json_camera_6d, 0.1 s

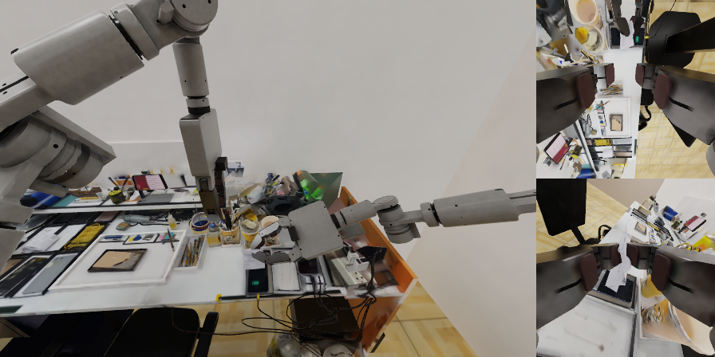R -50 250 619, -90 40 16, -23 -77 60, 16. L -148 99 543, 2 87 49, 1 49 -87, 49. Base. Camera 635, -1 -87 -49
{"right": {"position": [-0.050, 0.250, 0.619], "rotation": [-0.360, -0.503, -0.786, -0.230, -0.768, 0.597], "gripper": 0.016}, "left": {"position": [-0.148, 0.099, 0.543], "rotation": [1.000, -0.020, 0.003, 0.012, 0.487, -0.873], "gripper": 0.049}, "base": [0.000, 0.000, 0.000]}

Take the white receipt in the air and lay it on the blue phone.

{"right": {"position": [-0.048, 0.259, 0.622], "rotation": [-0.369, -0.528, -0.765, -0.227, -0.747, 0.625], "gripper": 0.015}, "left": {"position": [-0.148, 0.099, 0.543], "rotation": [1.000, -0.020, 0.003, 0.013, 0.485, -0.874], "gripper": 0.049}, "base": [0.000, 0.000, 0.000]}
